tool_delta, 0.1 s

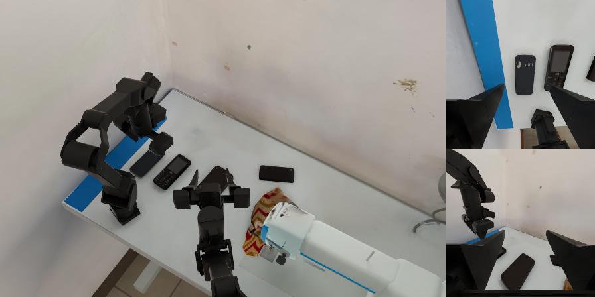R -24 931 572, -1 0 100, 100 -5 1, 72. L -227 1044 740, -1 100 0, 80 1 -60, 77. Camera 1133, 0 82 57, 100 0 0

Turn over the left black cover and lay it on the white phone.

R500500500500500500501 L500500492500500500498
